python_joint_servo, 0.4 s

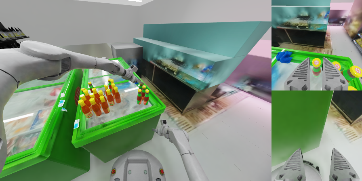R joints -67 0 -1 -101 0 -55 1, 435 -220 -79, 48 2 -88, 2 -100 -1, 119. L joints -47 29 120 -70 -92 15 -20, 734 -34 318, 43 -64 -64, -83 -55 -1, 50. Base. Camera 61 24 760, 77 0 -64, 0 -100 0
right.servo_j([-1.170, -0.003, -0.010, -1.766, 0.004, -0.963, 0.010])
right.gripper.move(0.119)
left.servo_j([-0.815, 0.514, 2.102, -1.215, -1.600, 0.255, -0.347])
left.gripper.move(0.050)
base.move(0.000, 0.000, 0.000)

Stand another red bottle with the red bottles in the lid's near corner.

left.servo_j([-0.905, 0.540, 2.085, -1.265, -1.628, 0.328, -0.351])
left.gripper.move(0.051)
base.move(0.000, 0.000, -0.001)
